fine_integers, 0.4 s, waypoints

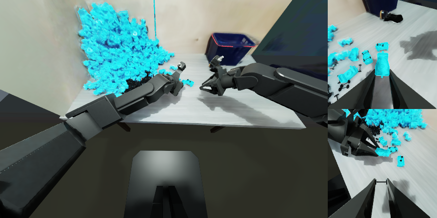R 530 -166 127, 41 56 -72, 81 -59 0, 26. L 581 -61 77, 55 -56 -62, -72 -69 -3, 30. Base. Camera 217 24 453, 49 0 -87, 1 -100 1
52967,-16583,12660,-23530,-11957,-9509,2562,58132,-6103,7690,23517,-10257,11617,2986,0,0,0

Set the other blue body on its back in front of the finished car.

54219,-14444,11143,-23420,-11968,-9480,1950,55596,-8917,6125,23242,-10348,11610,2399,0,0,1
